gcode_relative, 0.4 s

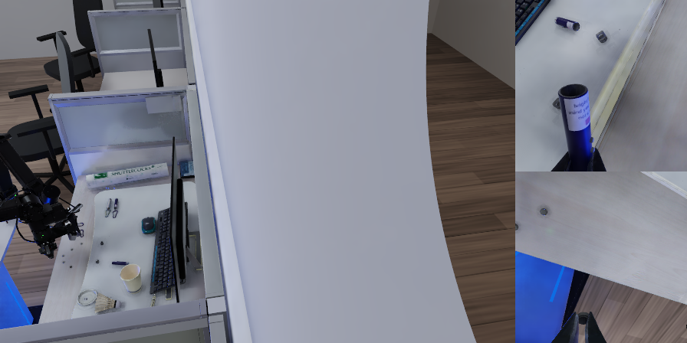R 303 -142 149, -1 0 -100, 37 -93 0, 7. L 359 10 102, 62 -59 -51, -78 -46 -42, 12. Camera 874 -1278 1305, 13 79 -60, 99 -16 0

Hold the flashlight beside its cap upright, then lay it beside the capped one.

T1 G91 G1 X5.3 Y22.2 Z0.4 A0.0 B0.0 C0.0 S0.0
T2 G91 G1 X-16.3 Y-10.3 Z-14.4 A-15.8 B1.0 C3.9 S0.0
